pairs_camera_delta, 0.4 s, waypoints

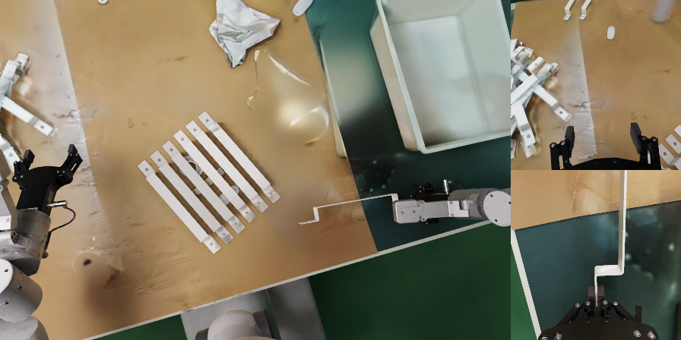R 358 79 841, -29 9 95, -16 -99 5, 2. L -371 -26 659, -14 -76 64, 99 -14 5, 71. Camera 874, 4 -6 -100

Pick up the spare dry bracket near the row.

R: position x=-63 y=-3 z=-10 rotation rx=-1.0 ry=-4.6 rz=+3.7 grip=-2
